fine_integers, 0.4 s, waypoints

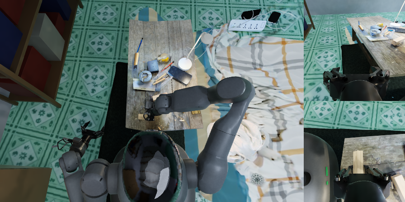R 333 35 91, 1 34 -94, 100 -6 -1, 30. L 290 337 113, 77 -22 -60, -26 -97 2, 97. Camera 39 0 1255, 33 0 -95, -1 -100 0
33331,3527,9062,-20969,-19615,-3617,2990,29011,33728,11274,26747,-3439,13369,9660

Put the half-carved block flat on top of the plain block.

45787,-3848,8573,-18199,-21999,-3179,0,29011,33728,11274,26747,-3439,13369,9660
